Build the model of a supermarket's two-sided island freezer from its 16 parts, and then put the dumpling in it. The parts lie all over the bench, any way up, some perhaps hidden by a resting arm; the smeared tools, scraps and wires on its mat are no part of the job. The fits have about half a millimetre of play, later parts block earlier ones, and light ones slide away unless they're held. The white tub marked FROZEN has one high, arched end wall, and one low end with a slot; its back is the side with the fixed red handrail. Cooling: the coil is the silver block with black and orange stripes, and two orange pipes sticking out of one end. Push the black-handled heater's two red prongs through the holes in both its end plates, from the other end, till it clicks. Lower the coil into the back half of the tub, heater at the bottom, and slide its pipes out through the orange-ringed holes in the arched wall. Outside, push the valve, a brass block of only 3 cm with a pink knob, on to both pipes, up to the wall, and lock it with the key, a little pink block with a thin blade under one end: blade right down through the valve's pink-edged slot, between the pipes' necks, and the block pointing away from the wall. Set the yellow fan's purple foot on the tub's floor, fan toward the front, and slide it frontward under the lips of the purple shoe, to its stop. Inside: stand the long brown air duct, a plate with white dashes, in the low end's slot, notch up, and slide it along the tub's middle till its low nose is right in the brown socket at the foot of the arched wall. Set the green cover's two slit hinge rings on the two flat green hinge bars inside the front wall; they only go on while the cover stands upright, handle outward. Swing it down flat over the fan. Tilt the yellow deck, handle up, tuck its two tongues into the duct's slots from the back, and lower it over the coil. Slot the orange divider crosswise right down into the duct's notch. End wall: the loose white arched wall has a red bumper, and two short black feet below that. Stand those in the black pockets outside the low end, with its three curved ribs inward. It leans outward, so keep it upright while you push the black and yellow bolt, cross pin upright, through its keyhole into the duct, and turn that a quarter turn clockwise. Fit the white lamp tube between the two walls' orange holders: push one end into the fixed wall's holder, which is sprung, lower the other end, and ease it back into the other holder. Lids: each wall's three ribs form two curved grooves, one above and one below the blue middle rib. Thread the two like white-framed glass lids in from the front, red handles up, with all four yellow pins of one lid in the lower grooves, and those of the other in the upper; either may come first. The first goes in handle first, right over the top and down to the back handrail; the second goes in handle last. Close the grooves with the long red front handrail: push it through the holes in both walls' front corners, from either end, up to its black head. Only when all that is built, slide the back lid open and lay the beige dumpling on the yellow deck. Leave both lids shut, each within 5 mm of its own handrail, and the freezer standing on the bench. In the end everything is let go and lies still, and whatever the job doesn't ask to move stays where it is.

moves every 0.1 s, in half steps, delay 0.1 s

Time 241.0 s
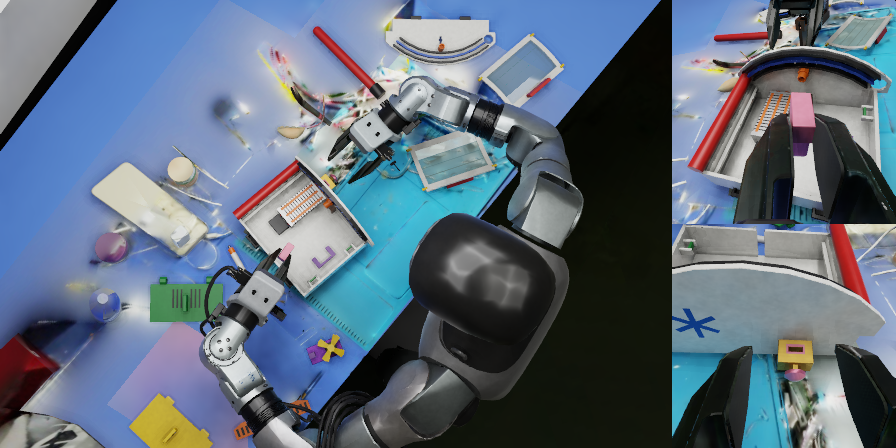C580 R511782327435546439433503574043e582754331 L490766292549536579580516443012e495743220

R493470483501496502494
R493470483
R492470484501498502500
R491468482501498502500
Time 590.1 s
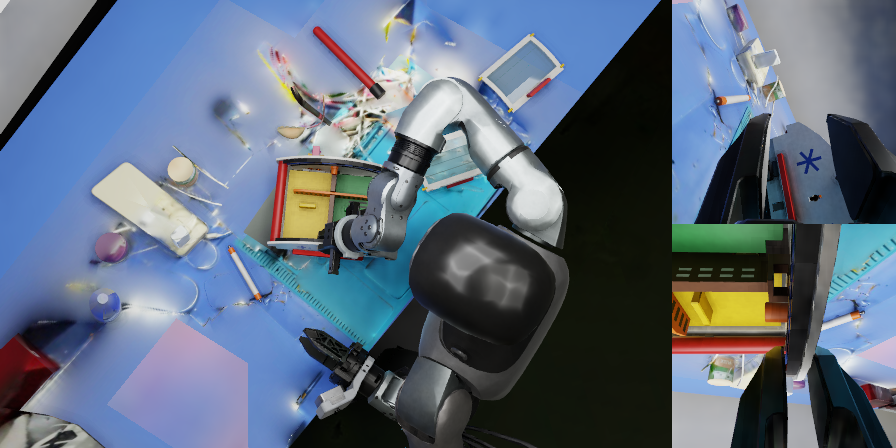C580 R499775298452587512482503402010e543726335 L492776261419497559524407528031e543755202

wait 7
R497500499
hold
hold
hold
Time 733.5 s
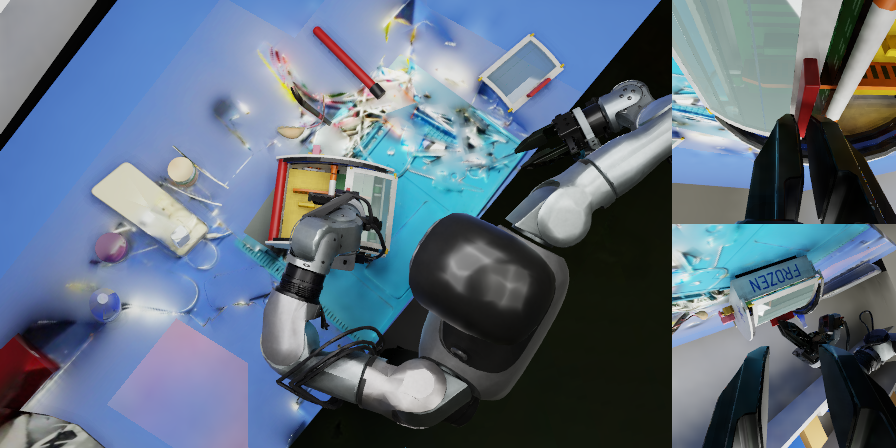C580 R580769330416546471507457410026e613713323 L509780316505587549401500511006e491735257

L506502498500498507494
L511504498502496513494
L511504498503496512494
L509504499502498506494
L507504500
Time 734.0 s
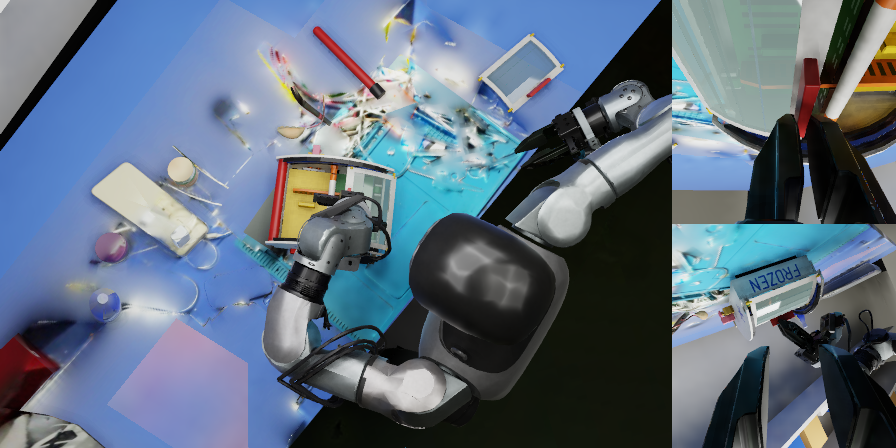C580 R580769330416546471507457410026e613713323 L510780315498586550401493509006e491736258

L506504498
L506502498
L506502498
L506502498
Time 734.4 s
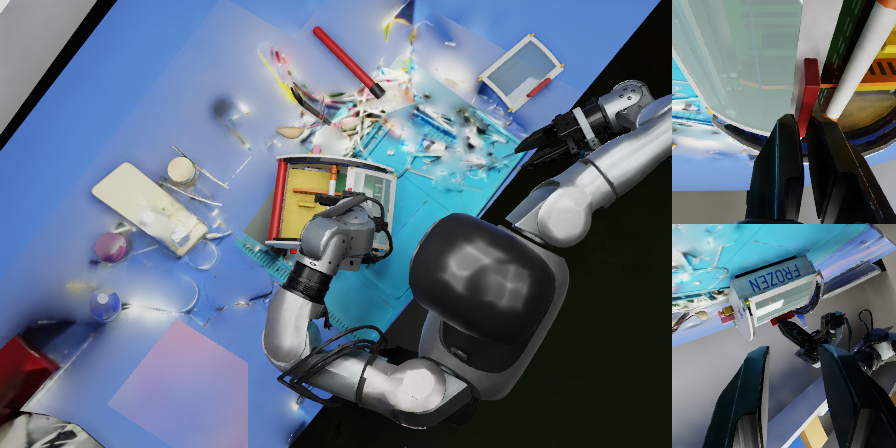C580 R580769330416546471507457410026e613713323 L510780315497586551401492509006e491736258

L506502498
L506504498
L504502499
L504502499
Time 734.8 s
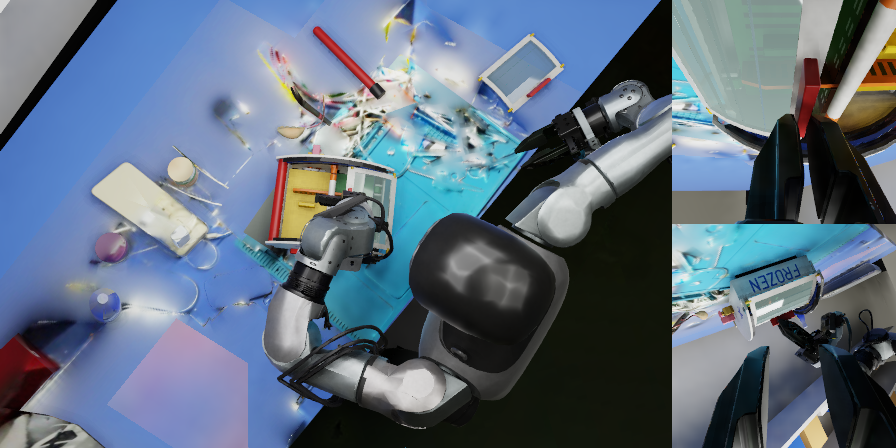C580 R580769330416546471507457410026e613713323 L510780315497586551401492509006e491736258

L504502499
L504502499
L504502499
L504502499
L504502499
L504502499
L504502499
L504502499
L506502498
L507502500
L507502500
L506502498
L506502498
L506502498
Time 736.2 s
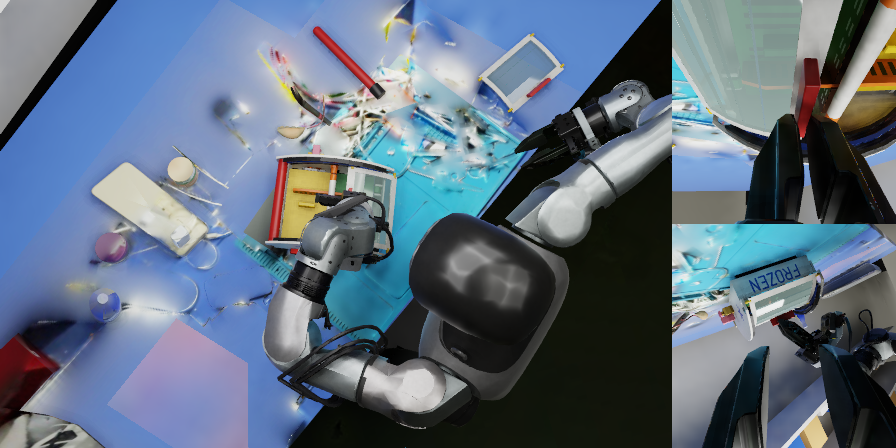C580 R580769330416546471507457410026e613713323 L510780315497586550401492508006e491736258

L506502498
L506502498
L506502498
L506502498
L506502498
L506502498
L506502498
L506502498
L506502498
L506502498
L506502498
L506502498
L506502498
L506502498
L506502498
L506502498
L506502498
L506502498
L506502498
L506502498
L506502498
L506502498
L506502498
L506502498
L500500500
L491498501
L487498502
L485496503
L482496502
L482496502
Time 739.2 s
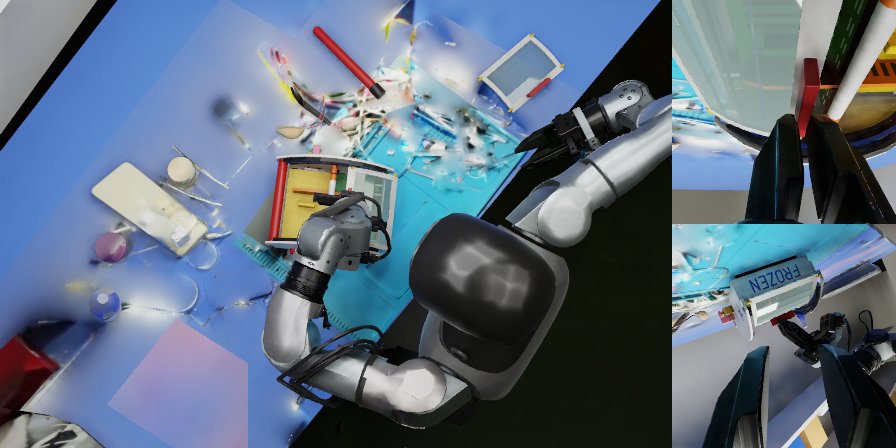C580 R580769330416546471507457410026e613713323 L510780316500587550401494510006e491736258

L479494504503498501494
L476494504
L473494506501498502494
L468494507
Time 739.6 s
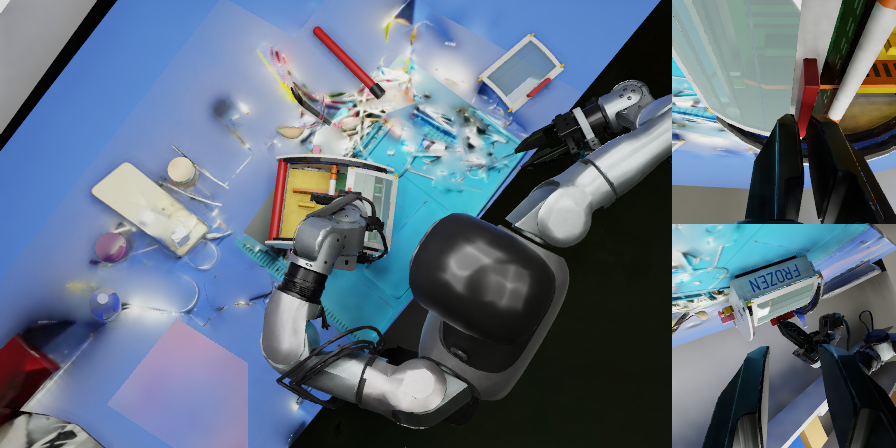C580 R580769330416546471507457410026e613713323 L510780316504587550401498512006e491735258

L466494506501496502494
L461494507501494502494
L458492506502494499494
L456492506503492501494
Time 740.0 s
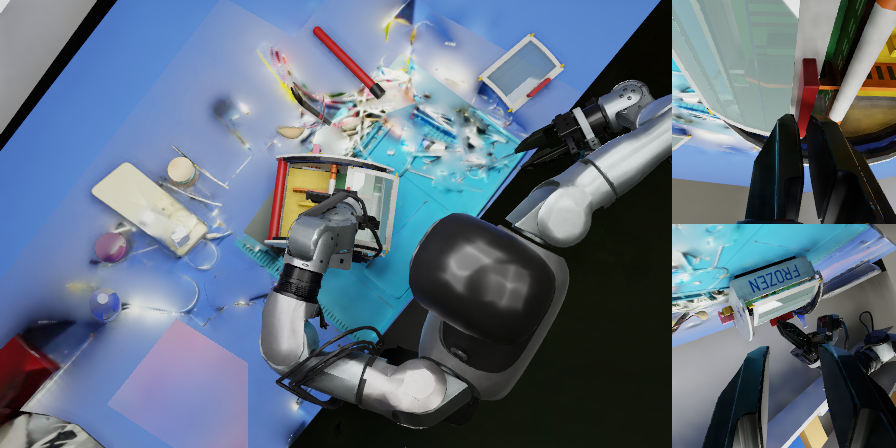C580 R580769330416546471507457410026e613713323 L509780316511587548401505514006e491735257

L457492504502492506494
L462494504501492509494
L464496504502492511494
L466496503503492512494
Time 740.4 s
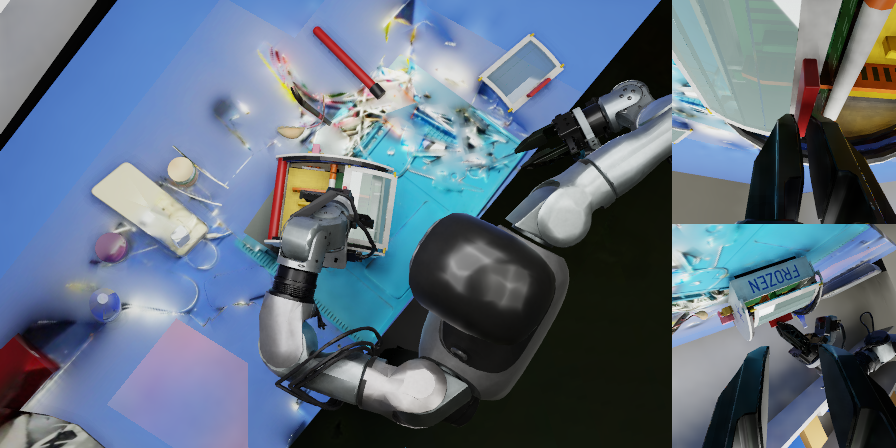C580 R580769330416546471507457410026e613713323 L508780316514586548401509514006e490734257

L466496503502492513494
L466496503502492513494
L466496503502492513494
L466496503502492513494
L466494503502492513494
L466496503502492513494
L469496501502492511494
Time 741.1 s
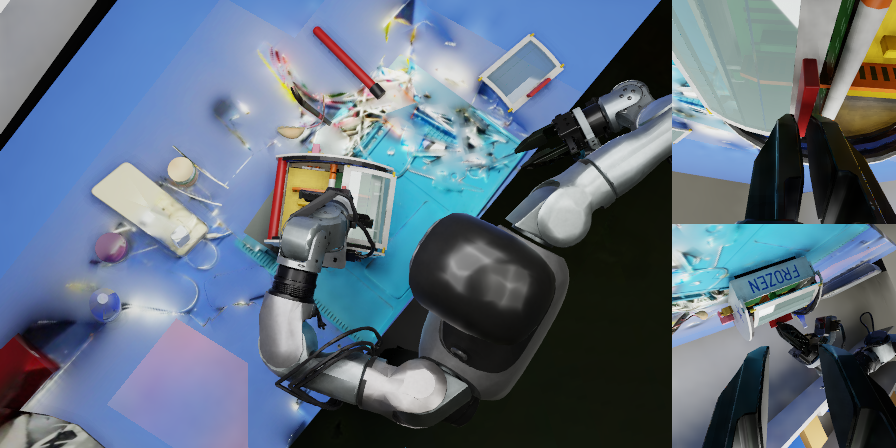C580 R580769330416546471507457410026e613713323 L508779316513586548401508513006e490734257

L472496502501494509494
L473496503501494509494
L479498502502496506494
L486498500
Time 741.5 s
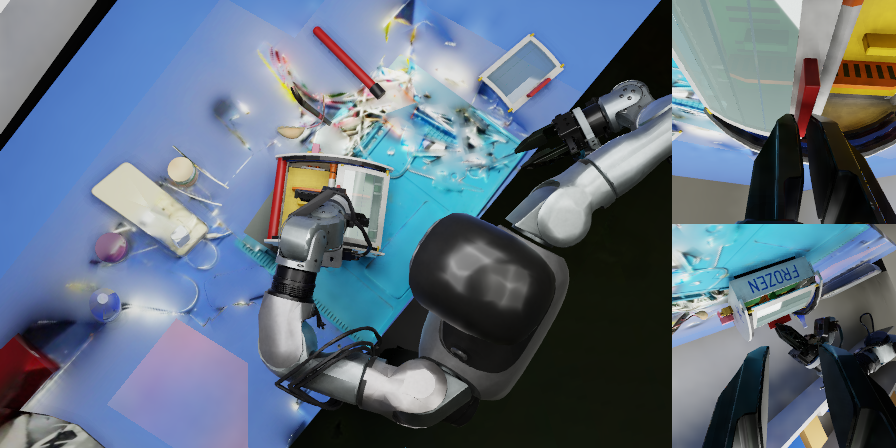C580 R580769330416546471507457410026e613713323 L506779317510587549401505512006e490734257

L486498500
L487498499
L492498498
L492500498
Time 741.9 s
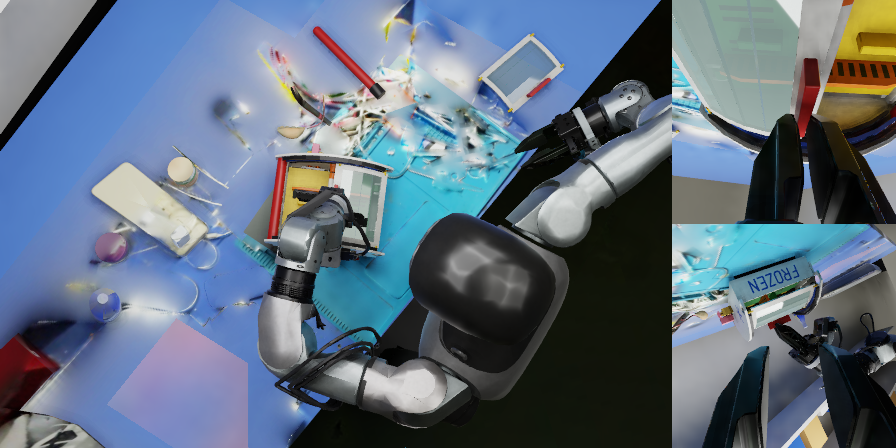C580 R580769330416546471507457410026e613713323 L505779317509586549401504511006e490733256

L492500498
L492500498
L492500498
L492500498
L492500498
L493500500
L494500499
L494498499
L494498499
L494500499
L496500501
L499500503
L497500502
hold
L497500502
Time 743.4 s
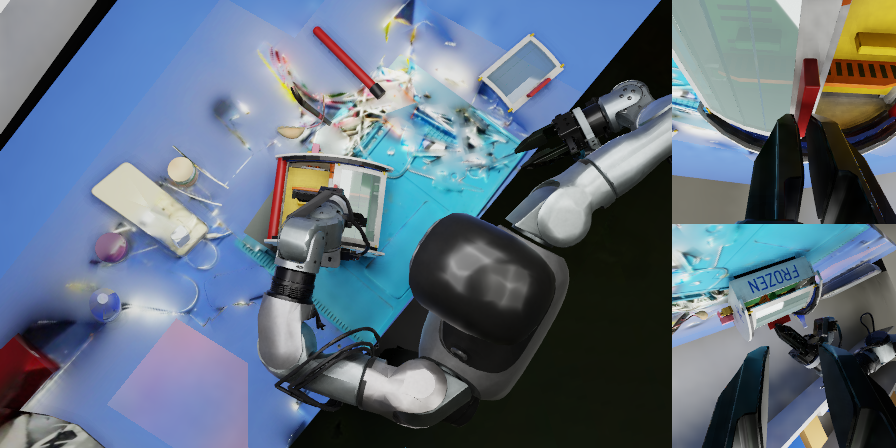C580 R580769330416546471507457410026e613713323 L504779317509586550401504511006e490734256

L495500503
L495500503
L492500503
L492498503
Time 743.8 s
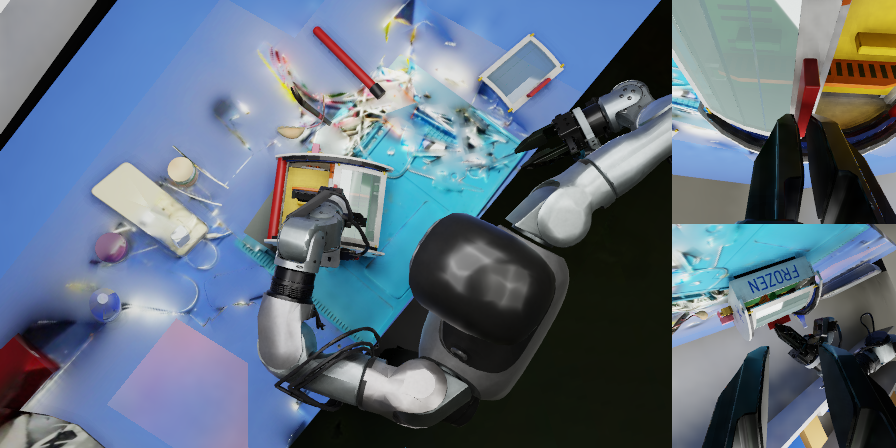C580 R580769330416546471507457410026e613713323 L504779317510586550401504511006e490733256

L491498504
L491498504
L489498502
L488498503502498506494
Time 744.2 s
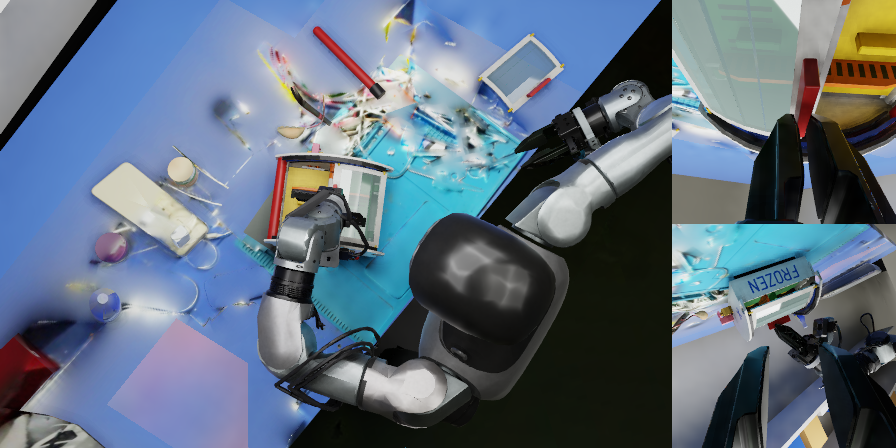C580 R580769330416546471507457410026e613713323 L504779317510586549401505512006e490733256

L488498503502498506494
L486498504502498506494
L486498504502496506494
L485498503502496506494
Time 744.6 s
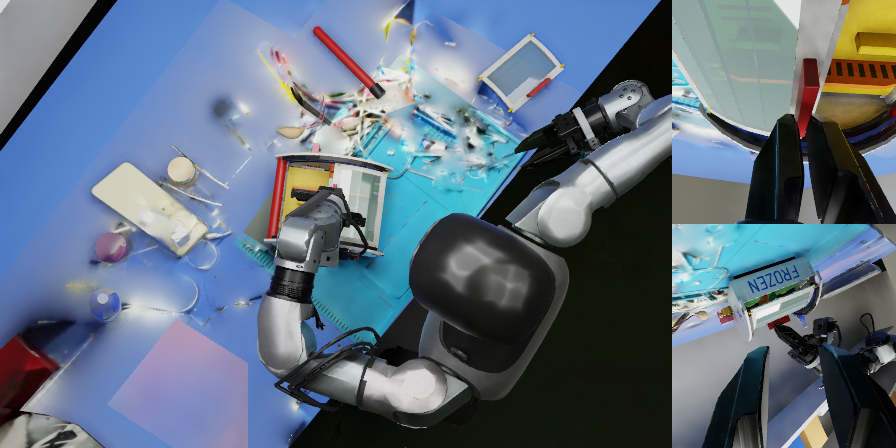C580 R580769330416546471507457410026e613713323 L504779317510586549401505512006e490733256

L483498504500496507494
L483498504500496507494
L482498505502496506494
L483498504502496506494
L482496502502496506494
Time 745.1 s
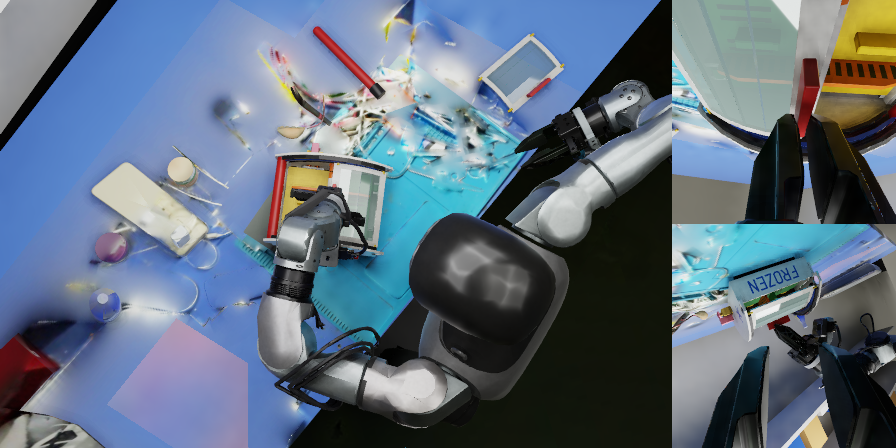C580 R580769330416546471507457410026e613713323 L504779317510586549401505512006e490733256

L482496502500496507494
L484498501500496507494
L483498499502496506494
L484496498502496506494
L484496498502496506494
L484498498500496507494
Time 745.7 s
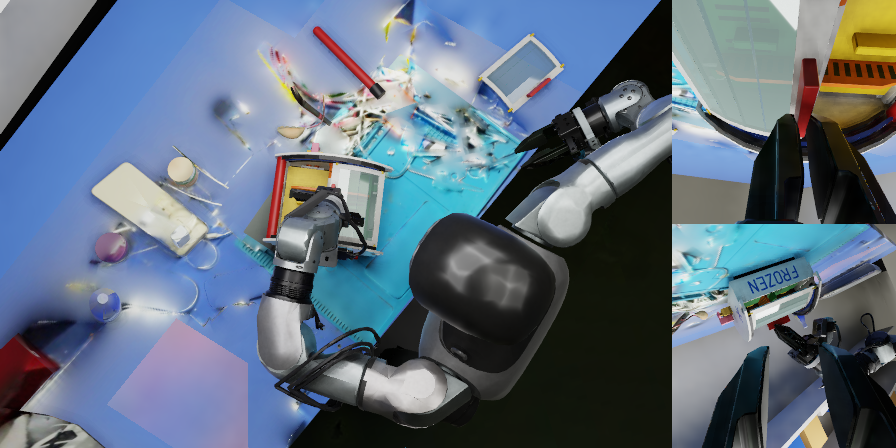C580 R580769330416546471507457410026e613713323 L504779317510586550401504512006e490733256

L484498498501496504494
L484498498501496504494
L486498500501496504494
L487498502499496506494
L487498502500496507494
L486498500499496506494
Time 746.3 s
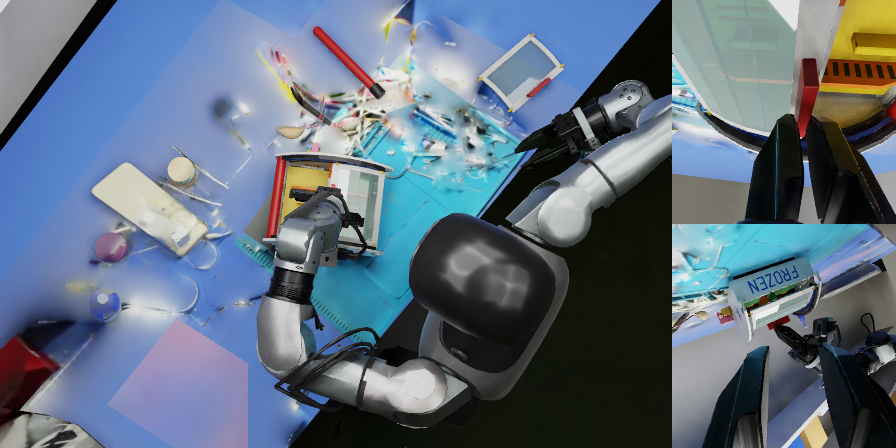C580 R580769330416546471507457410026e613713323 L503779317509586550401504511006e490733256

L487498502501498504494
L487498502
L486498500500498507494
L486498500500498507494
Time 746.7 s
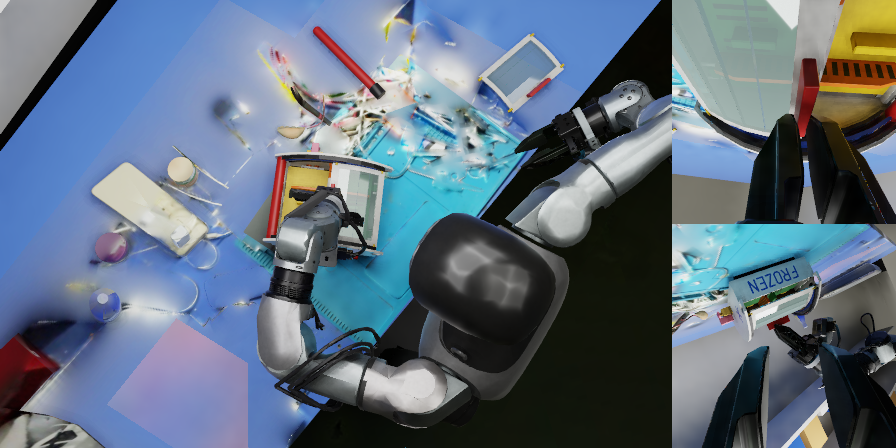C580 R580769330416546471507457410026e613713323 L503779317509586550401504511006e490733256

L487498499499498506494
L487498499499498506494
L487498499499498506494
L486498500500496507494
L487498499499498506494
L488498501
L490498499
L490498499
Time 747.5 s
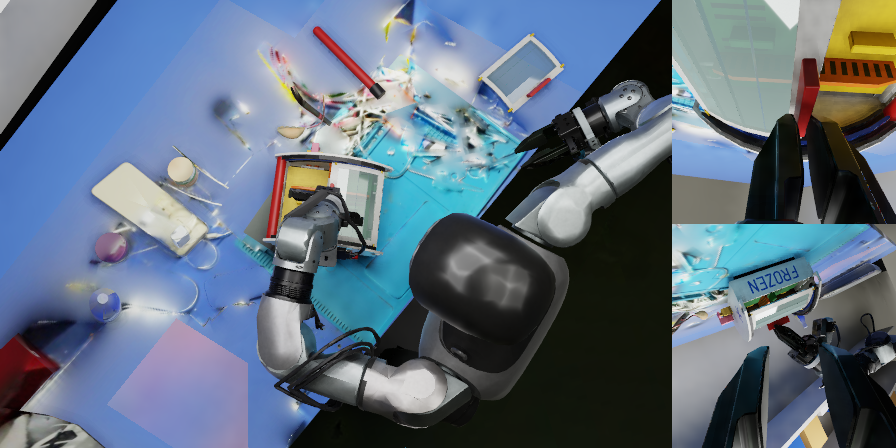C580 R580769330416546471507457410026e613713323 L503779317509586550401504511006e490733256

L490498499
L490498499
L490498499
L490498499
L490498499
L490498499
L491498501
L493498500
L494498502
L496498501
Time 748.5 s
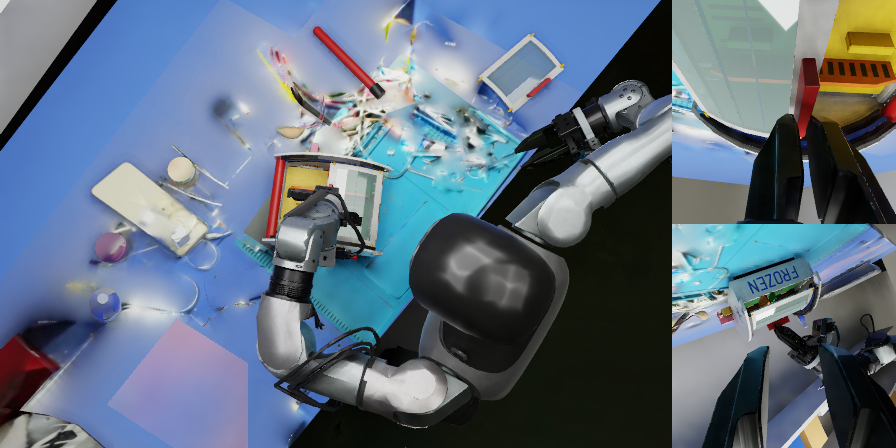C580 R580769330416546471507457410026e613713323 L502779317508587549401503511006e490733256

L496498501
L496498501
L496498501
L496498501
L496498501
L496498501
L496498501
L496498501
L496498501
L503500501502500506494
L512502499501500509494
L519502499501500509494
L529502500501502504494
L532504498
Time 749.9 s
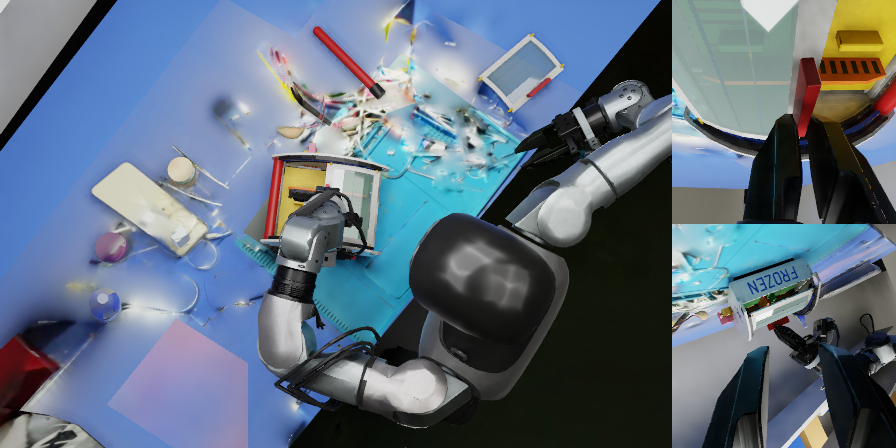C580 R580769330416546471507457410026e613713323 L501778317499587550401494509007e490733257

L537504497501504497493
L542506498501506494493
L545506499499506491493
L548506499499508488493
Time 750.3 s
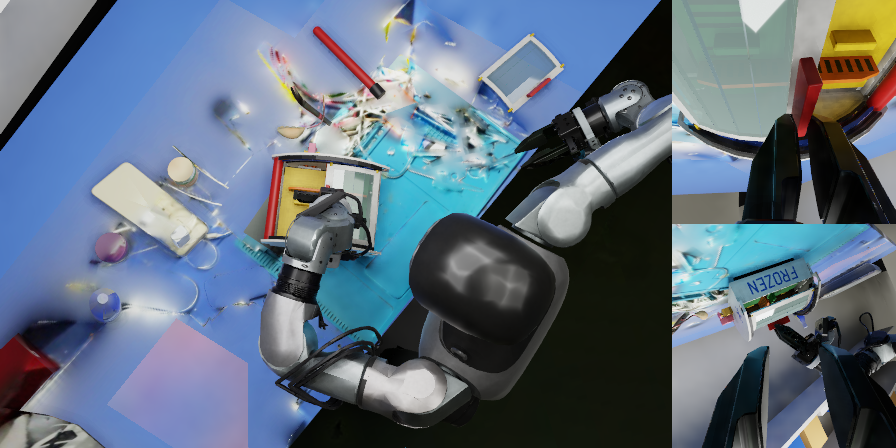C580 R580769330416546471507457410026e613713323 L501778317493586551401488507007e490734257

L552508499498508487493
L557508498499508484493
L560510496499510484493
L563510497498510482493
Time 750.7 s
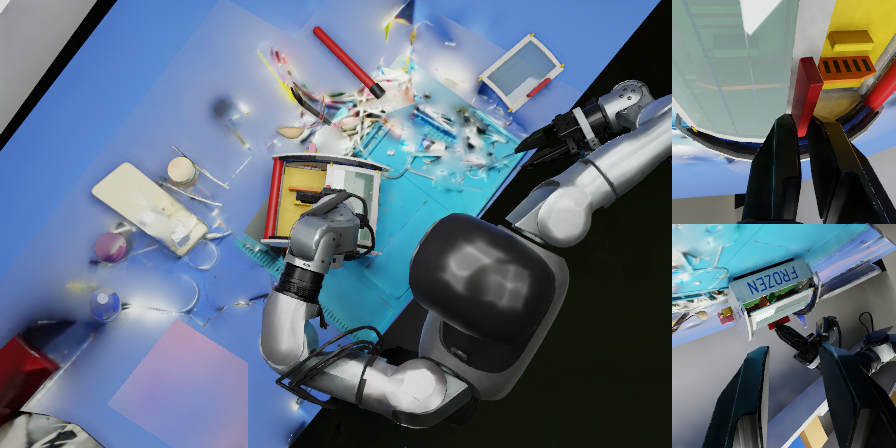C580 R580769330416546471507457410026e613713323 L501778316490586551401485505008e491734257

L565512497498510482493
L563512497497512481493
L563510497497512478493
L555510497498512479493
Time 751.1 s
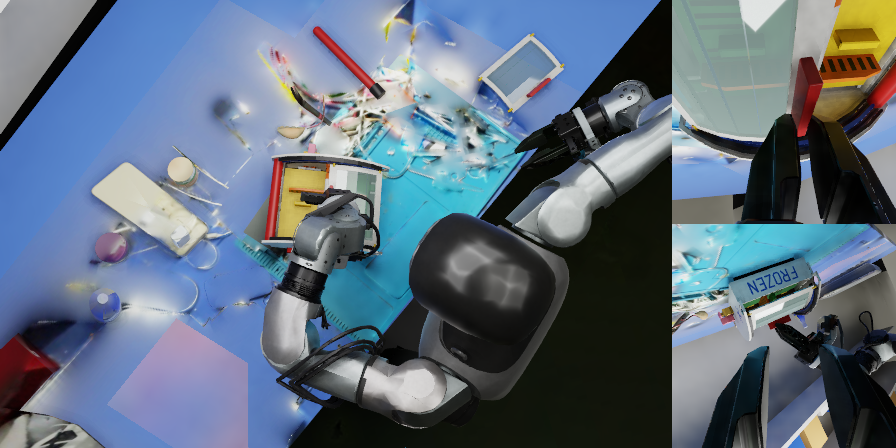C580 R580769330416546471507457410026e613713323 L503778316488585551401484505008e491735258

L550510496497510481493
L548510497497510481493
L547510498497510481494
L547510498497508481494
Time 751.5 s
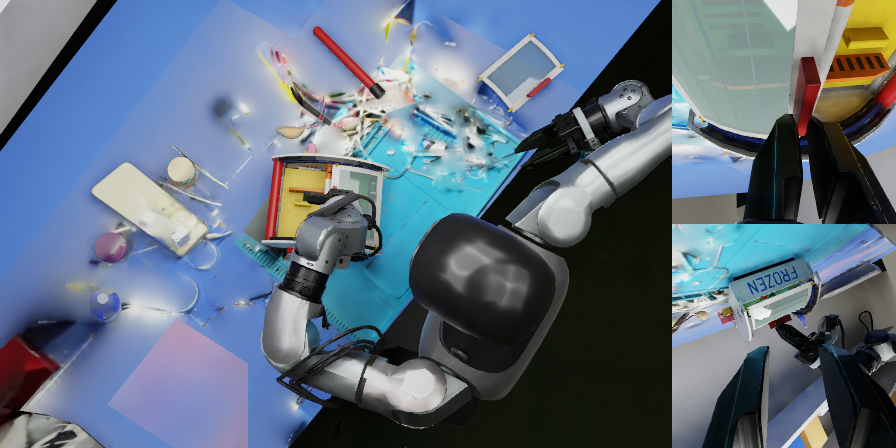C580 R580769330416546471507457410026e613713323 L504778316489585551401484506007e491735258

L547510498498508482494
L547510498498510482494
L547510498497510481494
L547510498497508481494
L547510498497508481494
L544510497498508482494
L545510496498508482494
L545510496498508482494
L547510498497510481494
L500500500500500500494
hold
L510502501
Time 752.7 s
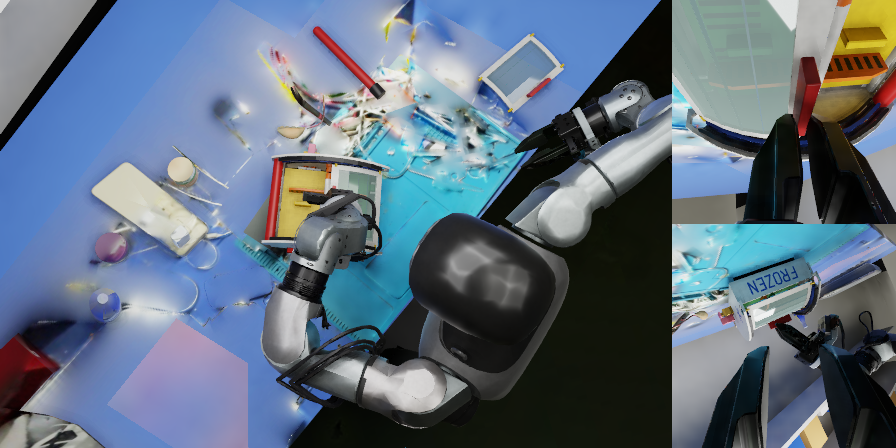C580 R580769330416546471507457410026e613713323 L503778316488585551402483505007e491735258

L520504501500504493494
L520504501500504493494
L518504502499506491494
L517504503498508489494
L515504504498508487494
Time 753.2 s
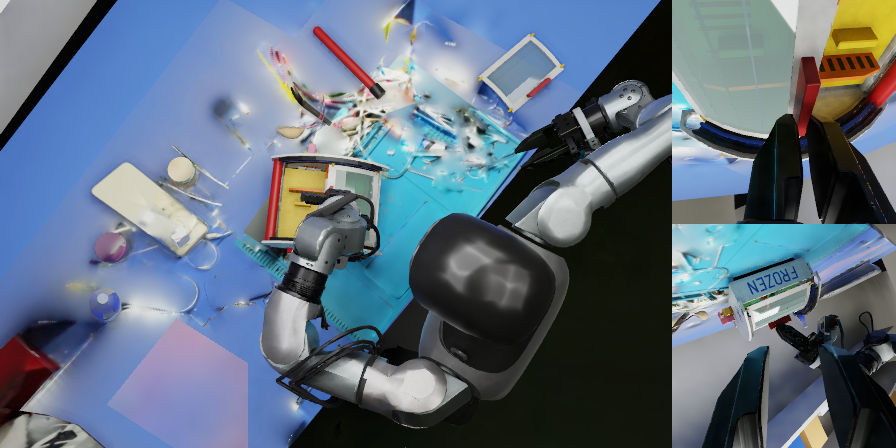C580 R580769330416546471507457410026e613713323 L502778316488585551402483505007e491735258

L514502503497508485494
L514502503497506485494
L513502501498506487494
L511502502500504486494
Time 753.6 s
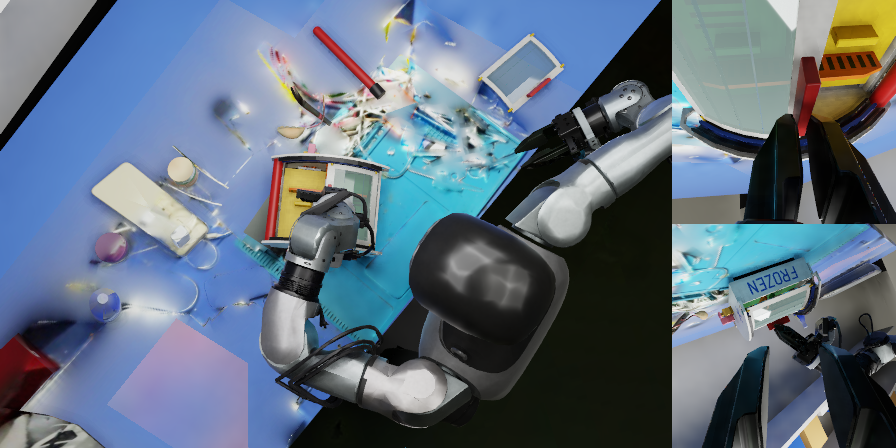C580 R580769330416546471507457410026e613713323 L502778317492586550401486508007e490734258

L510502501500504486494
L512504499498504487494
L513504501498504487494
L513504501498504487494
